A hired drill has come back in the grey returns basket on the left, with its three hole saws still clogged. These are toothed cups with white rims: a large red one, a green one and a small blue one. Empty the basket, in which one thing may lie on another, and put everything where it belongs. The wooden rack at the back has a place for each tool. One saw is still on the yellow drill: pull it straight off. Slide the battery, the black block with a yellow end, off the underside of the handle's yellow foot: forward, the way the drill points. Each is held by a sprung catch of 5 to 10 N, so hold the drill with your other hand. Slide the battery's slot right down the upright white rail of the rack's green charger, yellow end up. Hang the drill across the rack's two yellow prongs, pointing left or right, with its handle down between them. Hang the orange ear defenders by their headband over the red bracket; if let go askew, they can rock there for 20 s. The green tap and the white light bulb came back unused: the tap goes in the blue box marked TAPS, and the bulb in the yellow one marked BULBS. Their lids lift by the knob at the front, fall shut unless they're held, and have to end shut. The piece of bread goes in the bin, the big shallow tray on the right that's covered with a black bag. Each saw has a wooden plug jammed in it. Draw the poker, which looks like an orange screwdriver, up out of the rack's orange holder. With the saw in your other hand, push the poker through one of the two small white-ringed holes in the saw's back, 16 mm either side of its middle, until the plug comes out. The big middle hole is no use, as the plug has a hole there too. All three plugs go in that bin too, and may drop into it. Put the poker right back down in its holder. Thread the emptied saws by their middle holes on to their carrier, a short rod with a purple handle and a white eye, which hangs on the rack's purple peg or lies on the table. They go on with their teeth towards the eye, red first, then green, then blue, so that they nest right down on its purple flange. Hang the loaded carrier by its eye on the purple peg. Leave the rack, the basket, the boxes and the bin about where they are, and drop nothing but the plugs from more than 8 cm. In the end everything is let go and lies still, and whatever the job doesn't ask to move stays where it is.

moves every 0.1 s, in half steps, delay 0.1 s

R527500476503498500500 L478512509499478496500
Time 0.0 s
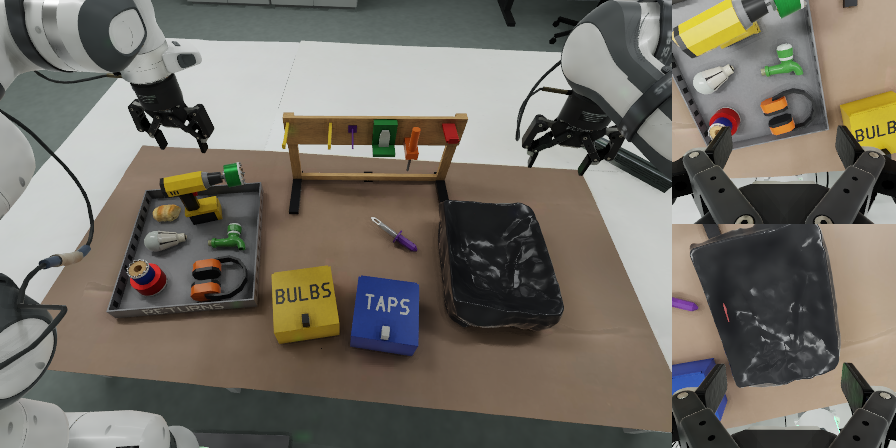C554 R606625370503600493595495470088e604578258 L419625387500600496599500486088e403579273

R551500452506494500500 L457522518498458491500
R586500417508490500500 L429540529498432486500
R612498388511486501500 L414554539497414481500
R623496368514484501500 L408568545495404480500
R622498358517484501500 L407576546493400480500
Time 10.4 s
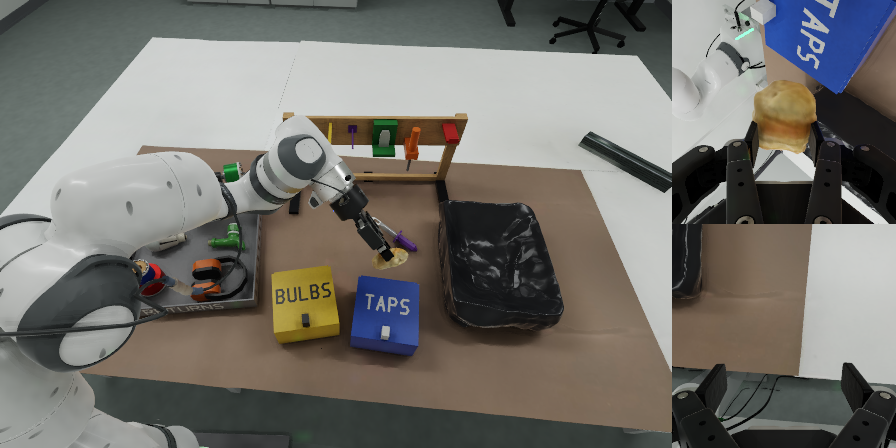C554 R682624299500599517600500500088e601582203 L535664347562559449507561579045e423589291

L709516517551486508490
L707520518557482519490
L707520518562480525490
L697530522562478527490
L688542527559478527490
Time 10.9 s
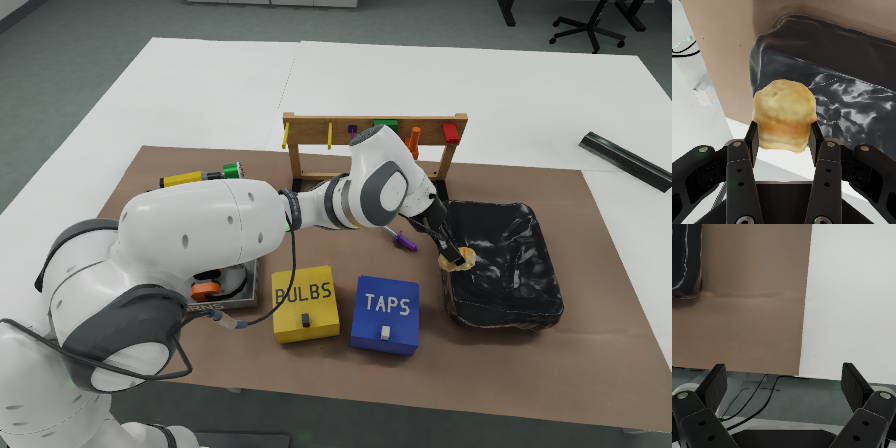C554 R682624299500599517600500500088e601582203 L572665346559579482495525597045e438596290

L658574535547482522490
L635602542536484516490
L599628551524488508490
L575642553515492505490
L550628547510494502490e569600508
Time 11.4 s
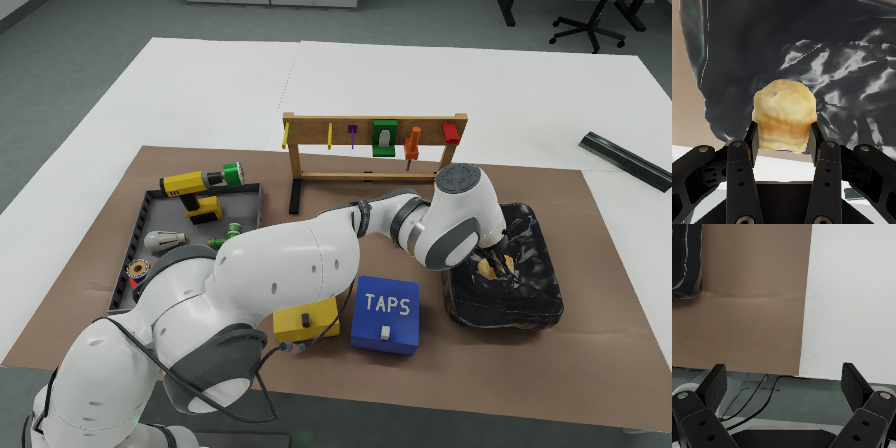C554 R682624299500599517600500500088e601582203 L594682348551586503487504599045e457611289

L533606537507494502490e554580500
L526570520507496502490
L522544507506498500490
L518522502
L512510505
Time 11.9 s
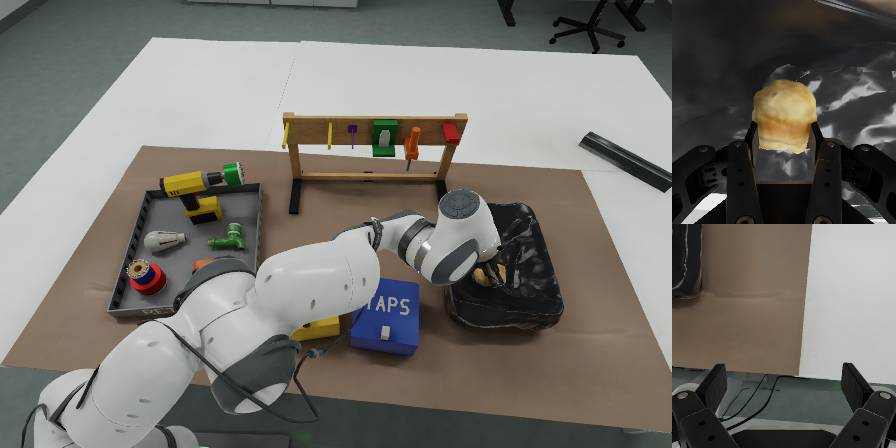C554 R682624299500599517600500500088e601582203 L597697352549587506485502599045e464621290

L511508506
L511508506
L510508505
L510510505
L511508503
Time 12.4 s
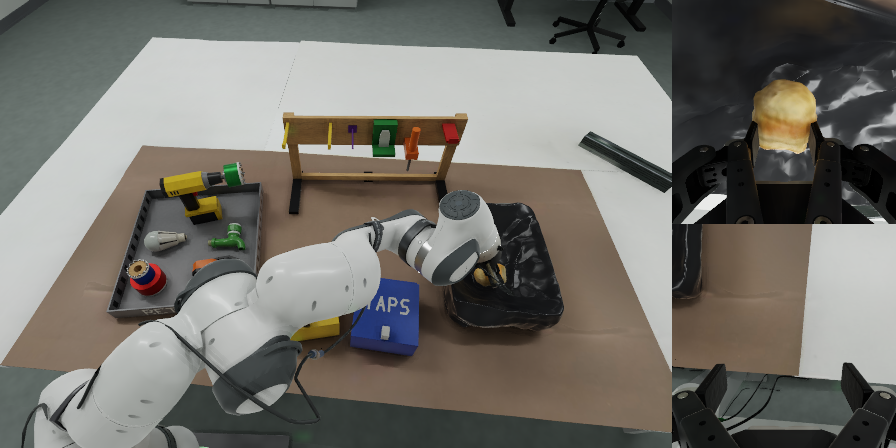C554 R682624299500599517600500500088e601582203 L597697353549587507484501599045e464622290

L510508502
L507504502
hold
hold
hold
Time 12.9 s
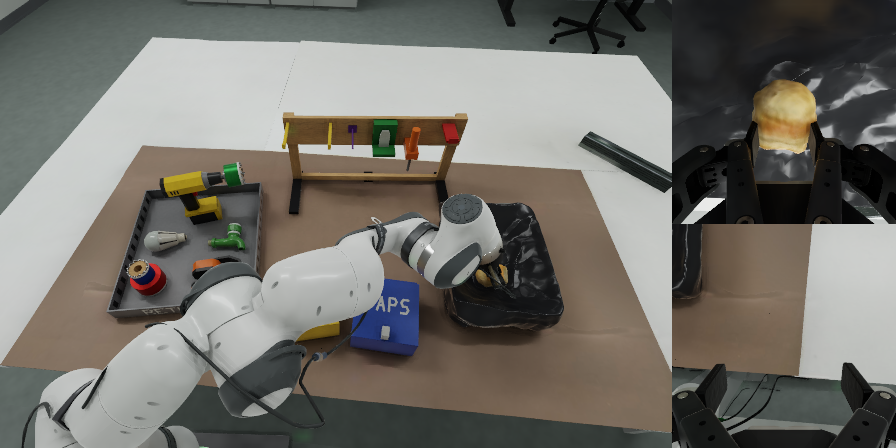C554 R682624299500599517600500500088e601582203 L599698353550586508484500599045e465623290

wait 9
L496500498
hold
hold
L496500498
L496504498
L496508498
L496506498
L499506499
L499502499
hold
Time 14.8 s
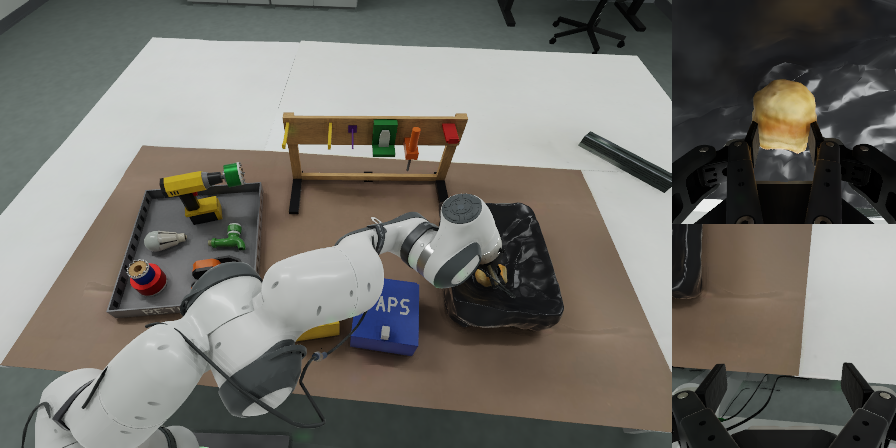C554 R682624299500599517600500500088e601582203 L598698353549587508484500599044e465623290

L499502499500500500526
L499502499500500500526
L499502499500500500526
L499500499500500500519
L500500500501500499506
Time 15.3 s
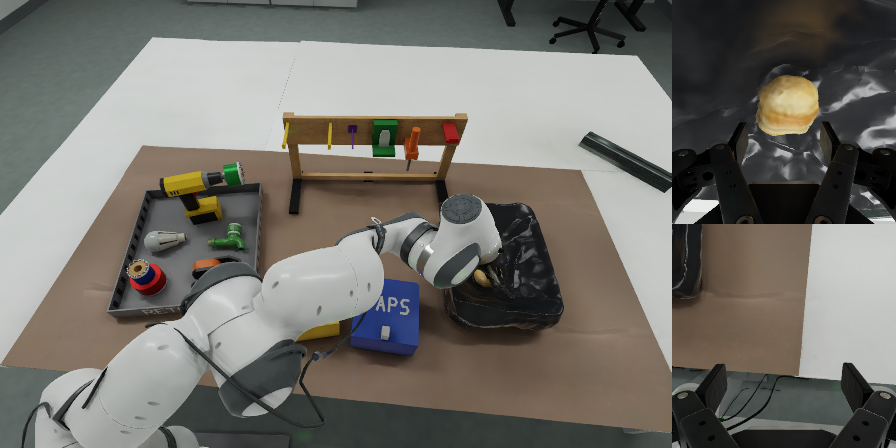C554 R682624299500599517600500500088e601582203 L598699353549587507484500599070e465623290

hold
hold
hold
hold
hold
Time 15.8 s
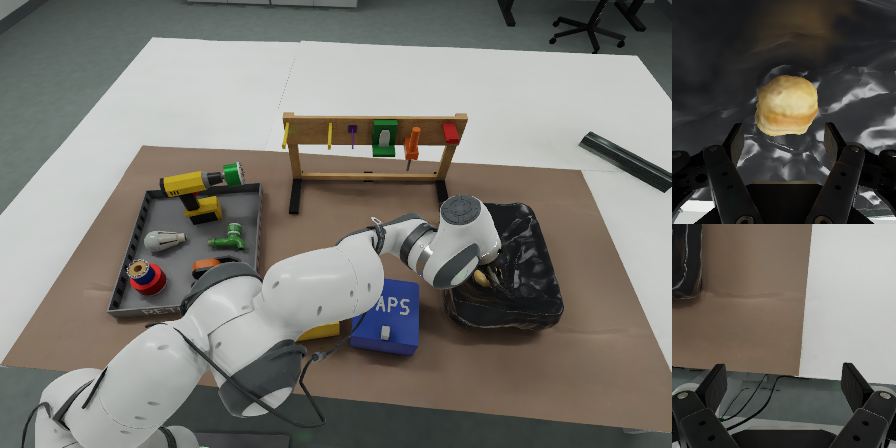C554 R682624299500599517600500500088e601582203 L598699353550586508484500599071e465623290

hold
hold
L499478499
L497460500
L494432497
L490412495
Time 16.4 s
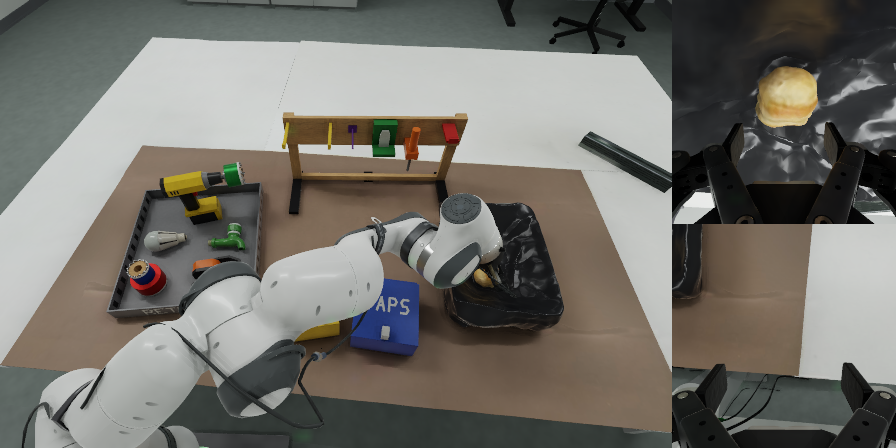C554 R682624299500599517600500500088e601582203 L599694353551585509484500599071e464621289

L482396492e484456477
L475386490e480448472
L460386488500502506517
L447388483501504507517
L409428488505514514516
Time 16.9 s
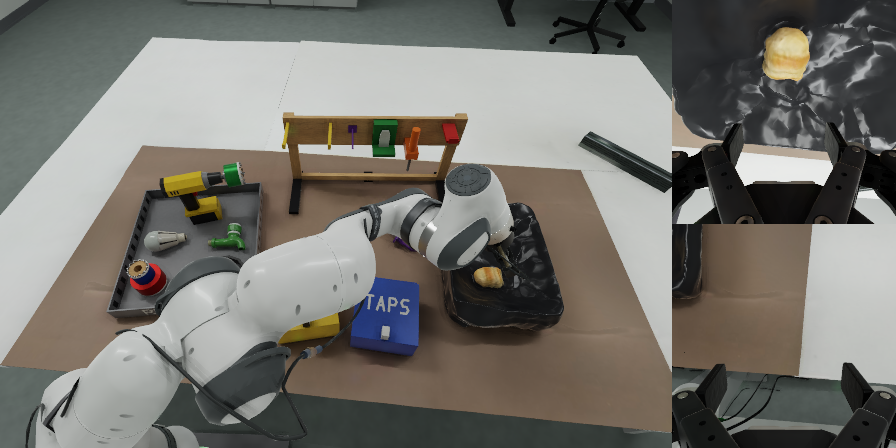C554 R682624299500599517600500500088e601582203 L595673352551585508485500599085e459611286

L371466495512522522500
L336502503516530526500
L311522506518536529500
L299528506518540532500
L293528506517542531500
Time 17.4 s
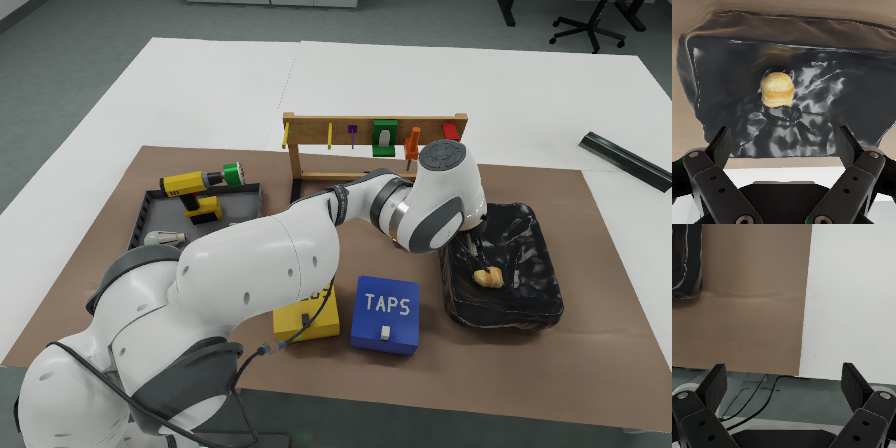C554 R682624299500599517600500500088e601582203 L570670354541591508503490599088e446597282

L296524503515542529500
L299522504513544529500
L302520504508544527500
L306518505507546526500
L308516508506546524500
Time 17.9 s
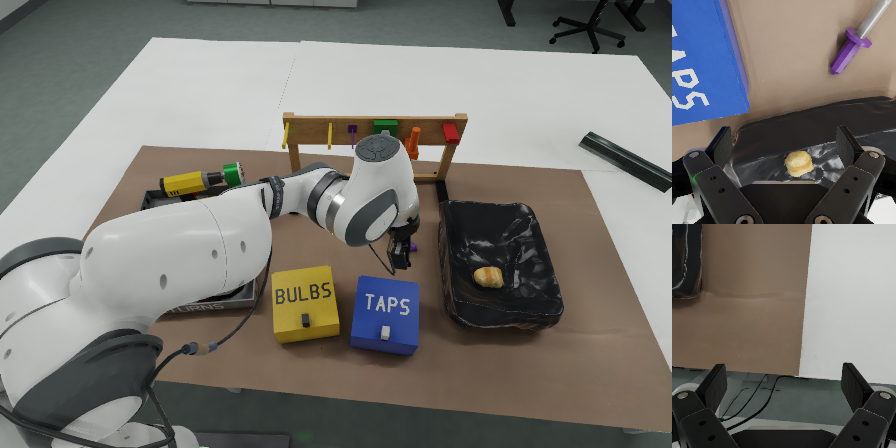C554 R682624299500599517600500500088e601582203 L534675356528596504532487594088e429585277

L310516510504546523500
L313514510502546520500
L313512510498548518500
L314512512496548517500
L315510513495548515500
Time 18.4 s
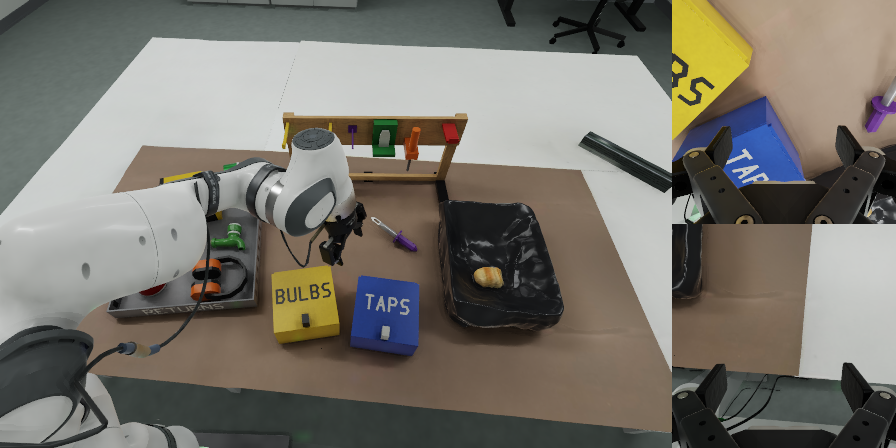C554 R682624299500599517600500500088e601582203 L499680359517599496559493581088e416580272

L318508513495546512500
L319508515492546510500
L321508516491546508500
L319506517490546507500
L321506519489546502500
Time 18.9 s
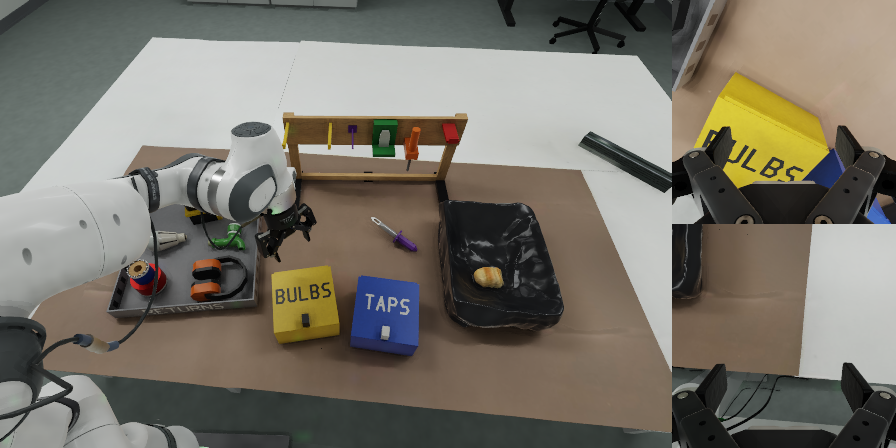C554 R682624299500599517600500500088e601582203 L464685361510599486580501561088e406578270

L321506519487546501500
L321506519487546498500
L320506522486546496500
L325504523486544494500
L327506526486542494500
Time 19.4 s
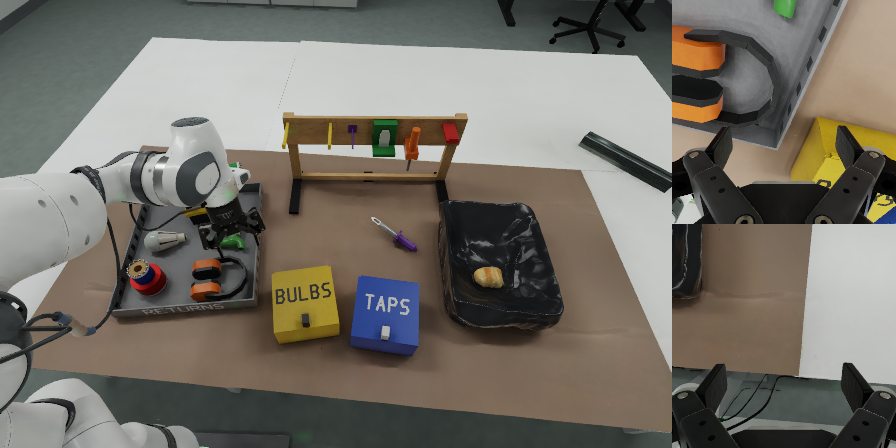C554 R682624299500599517600500500088e601582203 L431688362509596474594501535088e401578271

L354508529487536498500
L376508533490530501500
L422504536493522507500
L454500536494514508500
L474496534497510511500
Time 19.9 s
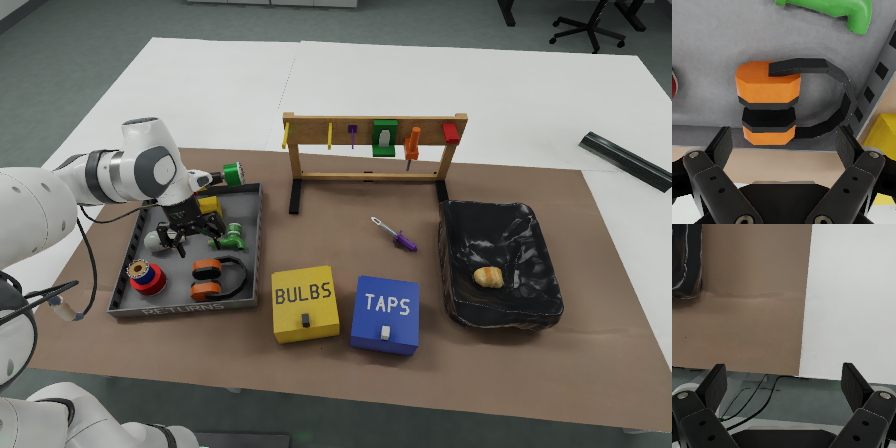C554 R682624299500599517600500500088e601582203 L412690362511594468598495520088e399579273

L480494534497506511500
L480492532497506511500
L481490530498504510500
L484492530500504508500
L489492526500502506500
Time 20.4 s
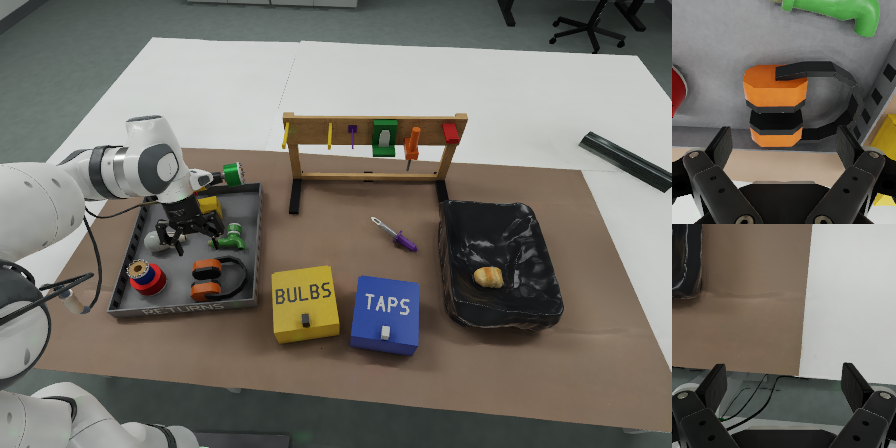C554 R682624299500599517600500500088e601582203 L410690364508594466598499518088e401579276

L493494519
L497494511
L498496504
hold
L502498496
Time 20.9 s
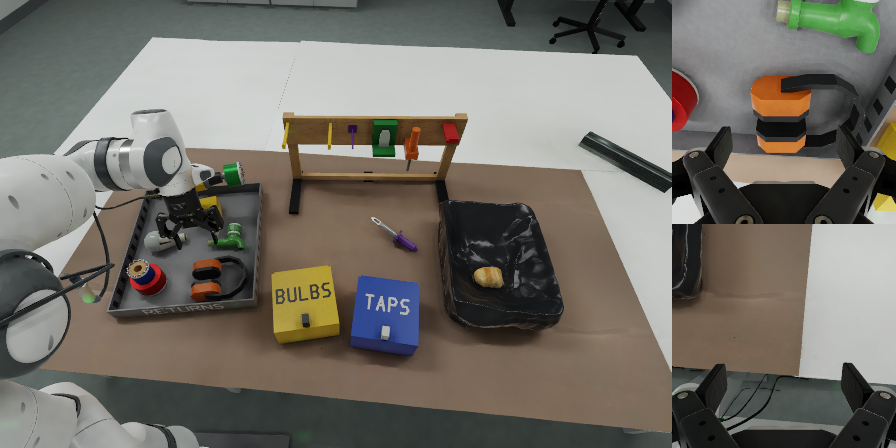C554 R682624299500599517600500500088e601582203 L409689367506594466598501518088e403580278

L503498494
L503498494
L503498494
L503498494
L503498494
L503498494
L503498494
L503498494
L503498494
L503498494
L502498496
L502498496
hold
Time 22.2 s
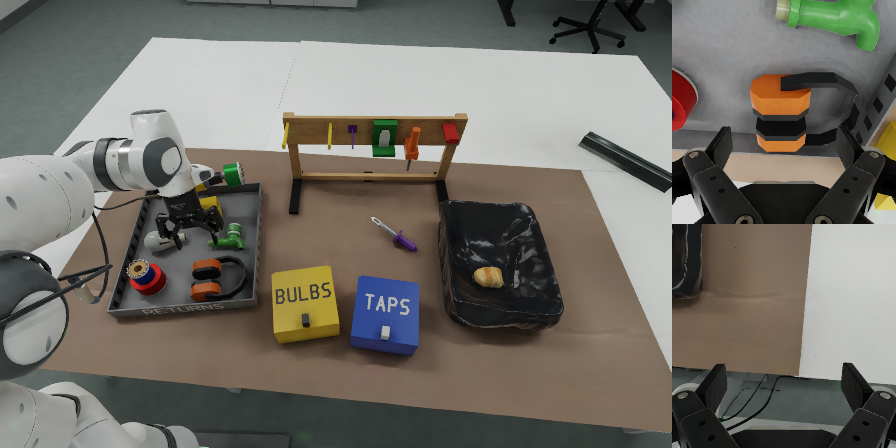C554 R682624299500599517600500500088e601582203 L409689366506594466598500518088e403580278

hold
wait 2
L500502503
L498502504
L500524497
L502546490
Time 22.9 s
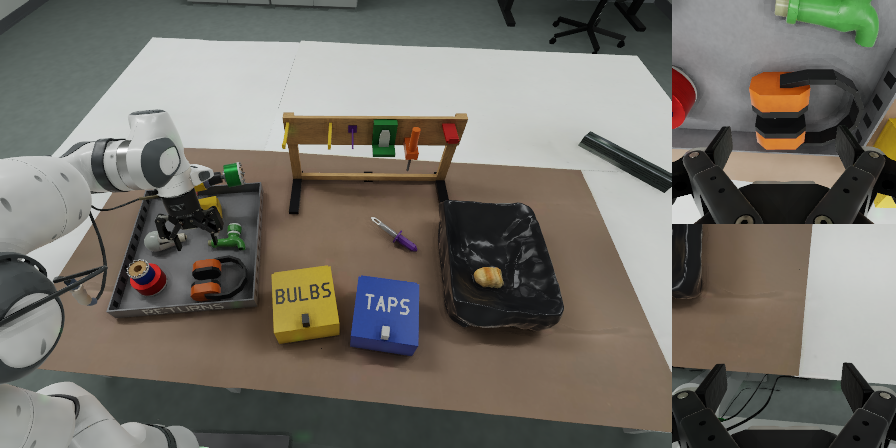C554 R682624299500599517600500500088e601582203 L409689365506594466598500518088e402580277

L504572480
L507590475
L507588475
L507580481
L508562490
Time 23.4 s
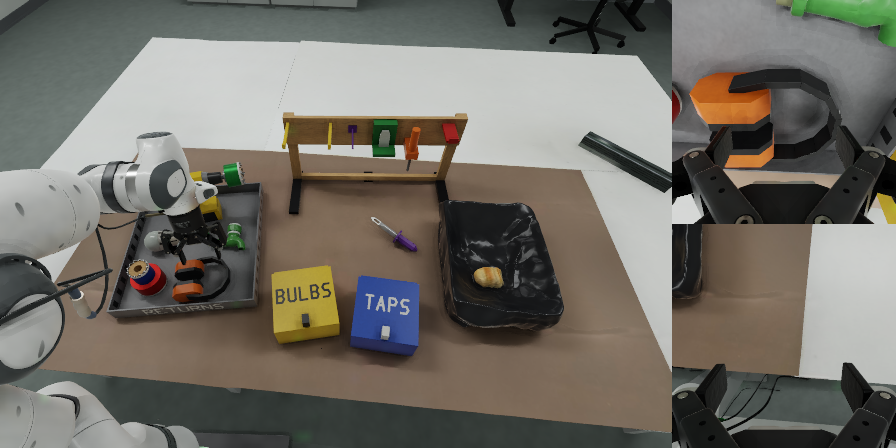C554 R682624299500599517600500500088e601582203 L409702360506594467598500518088e402580277

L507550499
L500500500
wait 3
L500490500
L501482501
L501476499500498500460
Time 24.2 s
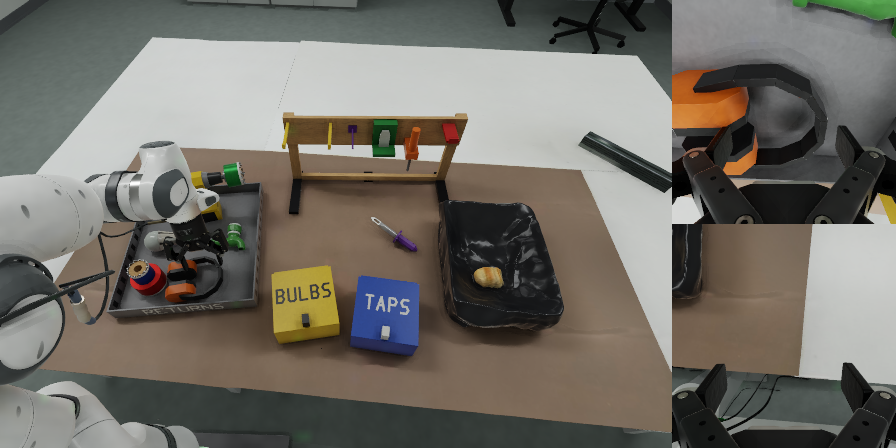C554 R682624299500599517600500500088e601582203 L410704359506594467598500518088e402580277

L503472497500498500460
L503474492500498500460
L504478486499498501471
L502488482500498503487
L503498479498498504494
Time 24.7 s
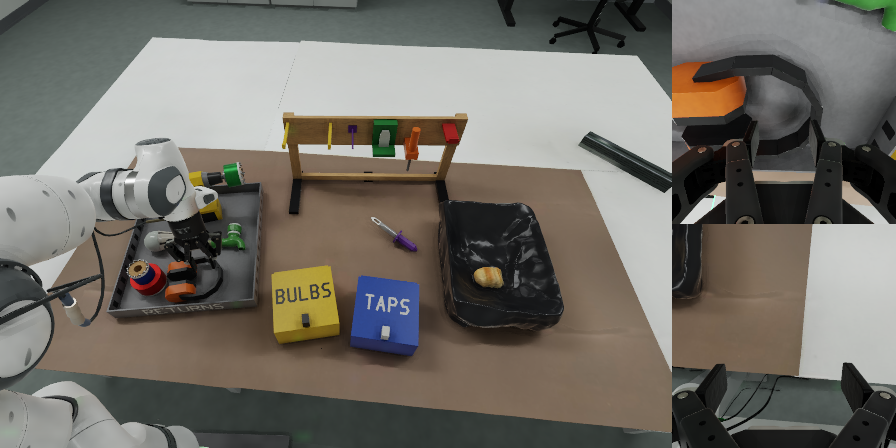C554 R682624299500599517600500500088e601582203 L411701358508594467598498518040e401579275

L503512479
L501524483
L499534487
L499540490503496503500
L510534496
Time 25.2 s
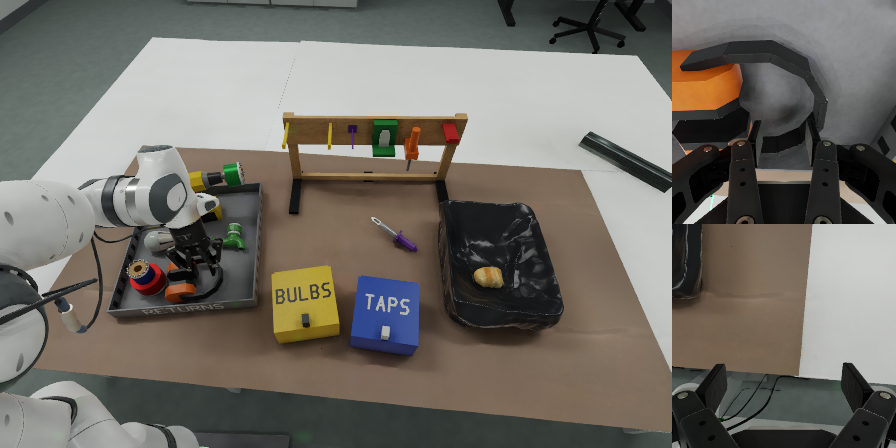C554 R682624299500599517600500500088e601582203 L411704354507594466598499518040e401579274

L522526504
L538516512
L547510517
L553510520
L553510523501496504500
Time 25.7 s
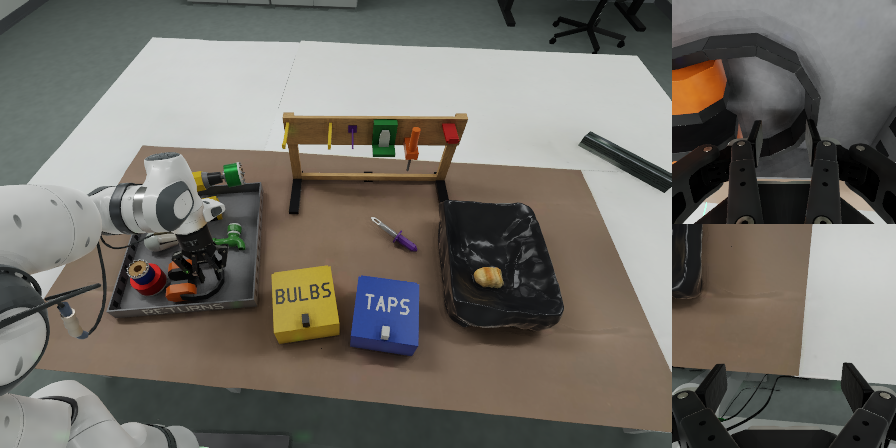C554 R682624299500599517600500500088e601582203 L416706353507594466599498517040e401579274

L544510522500496506500
L536510525498494504500
L520496528498494504500
L504484531498494504500
L490466533498494504500
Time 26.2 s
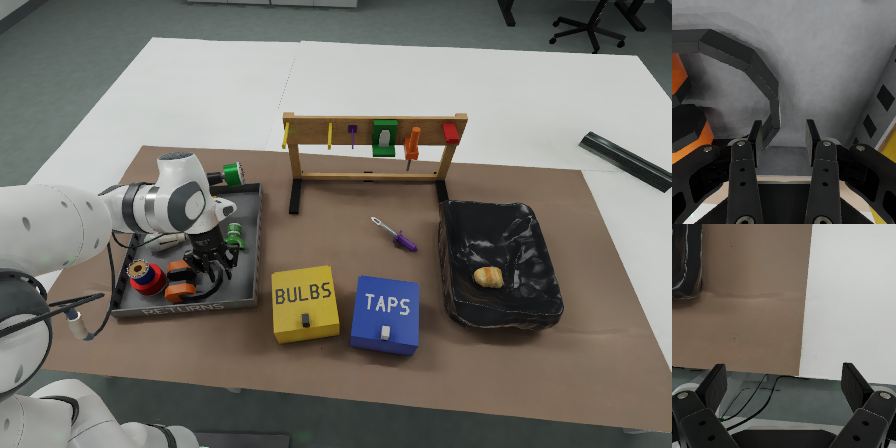C554 R682624299500599517600500500088e601582203 L421705354507594467599498517040e402579274

L478452533497496503500
L460450536498496504540
L443450538498496504540
L429454540498498504540
L421458541498500504533
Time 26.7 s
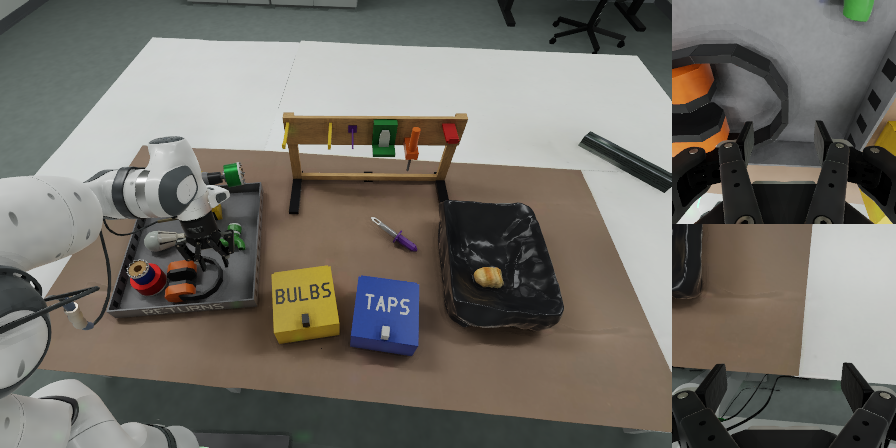C554 R682624299500599517600500500088e601582203 L416698359508594467598499520068e401579274

L420462543497502503520
L423466543497502503508
L433474539
L441482537497504506500
L459494529495504507500
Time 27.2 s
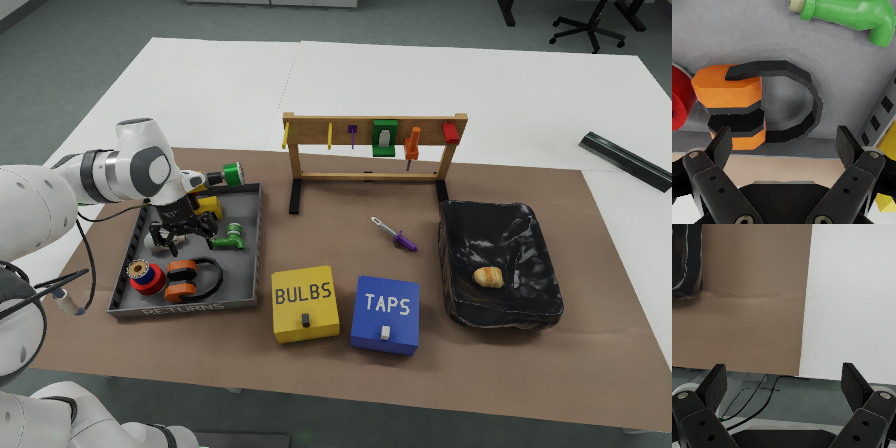C554 R682624299500599517600500500088e601582203 L405690364510594468598497521088e400579274

L470502524495504507500
L479508519495504507500
L482510519495506507500
L482508516495506507500
L484508518495504507500
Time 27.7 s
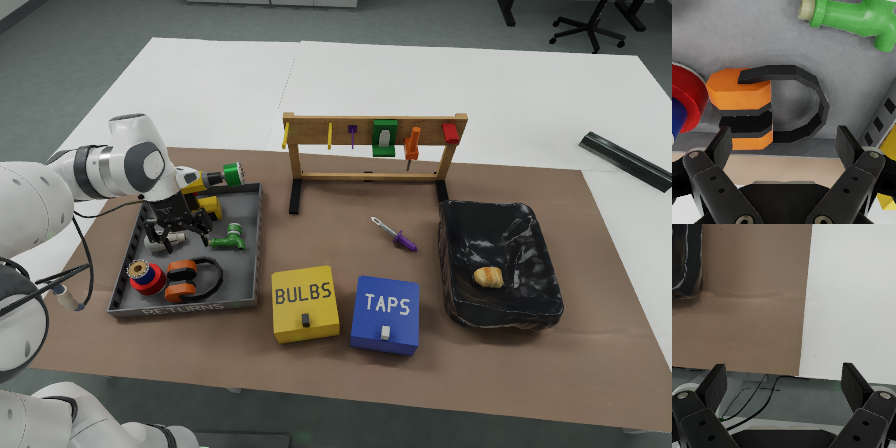C554 R682624299500599517600500500088e601582203 L403690365509594468598497520088e400579276

L485508516495504507500
L489508512497502506500
L495506507
hold
L500498497
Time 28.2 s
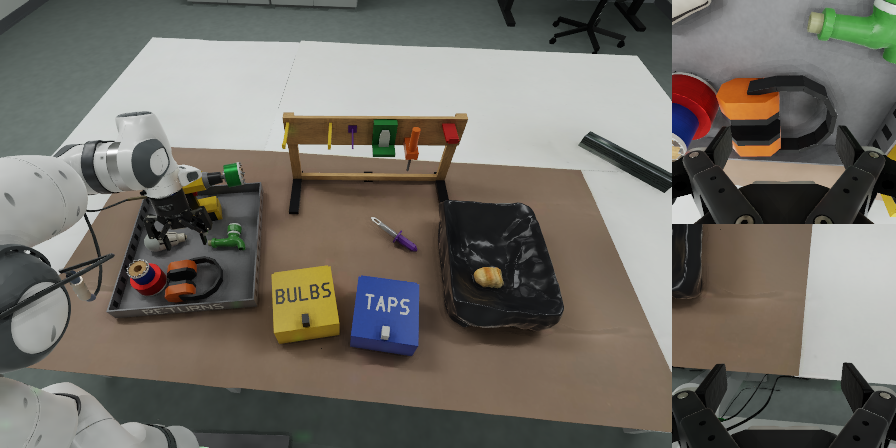C554 R682624299500599517600500500088e601582203 L401691367506594466598501519088e402580279

L502494496
L500494494
L503494494
L503494494
L503494494
L503494494
L503494494
L503496494
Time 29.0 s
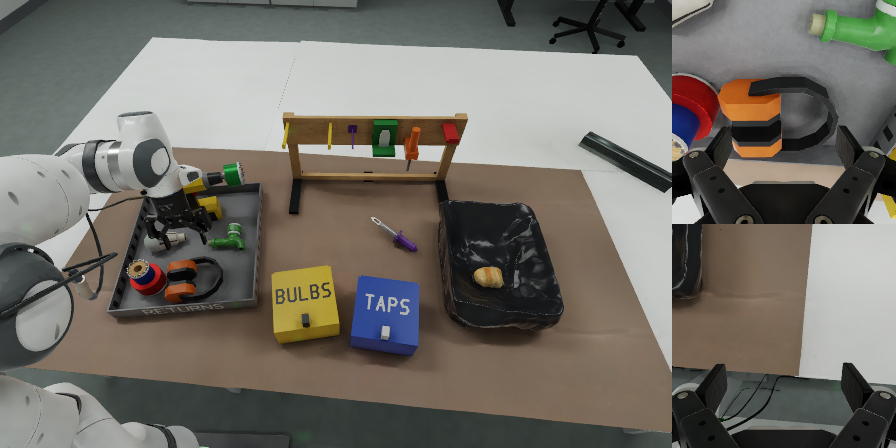C554 R682624299500599517600500500088e601582203 L401691367506594466598501519088e402580280

L503498494
L503500494
L503502494
L502504496
L500504497
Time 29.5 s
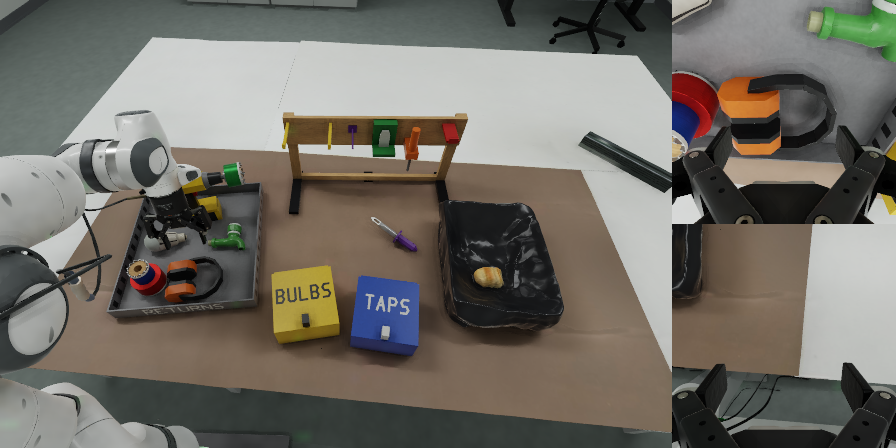C554 R682624299500599517600500500088e601582203 L401690367506594466598500519088e402580279

hold
hold
hold
hold
L510508493500500500460
L518514484500498500460
